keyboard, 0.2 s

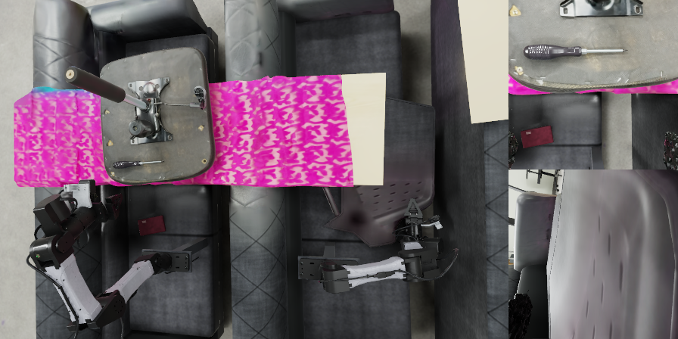R 310 1566 -128, 1 26 97, 22 94 -25, 80. L -698 925 -75, 2 89 46, 100 -2 0, 94. Camera 1607, -24 97 1, 97 24 0

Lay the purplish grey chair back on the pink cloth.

R> d1 r9 s1 i2 e1 j2 x14
